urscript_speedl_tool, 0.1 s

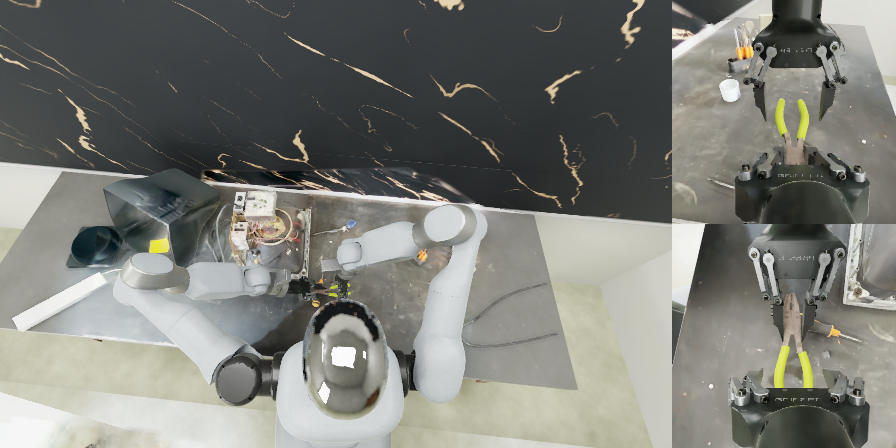R 33 1209 424, -14 99 -2, -12 1 99, 77. L -14 1219 419, 78 61 8, 11 0 -99, 25. Camera 1347, 2 86 51, 100 -2 0

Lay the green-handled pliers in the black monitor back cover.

speedl(in_tool([-0.004, 0.000, -0.100, 0.02, -0.02, 0.00]), a=5) # right
rq_move(59) # right
speedl(in_tool([-0.068, 0.008, -0.099, -0.03, 0.02, 0.04]), a=5) # left
rq_move(255) # left
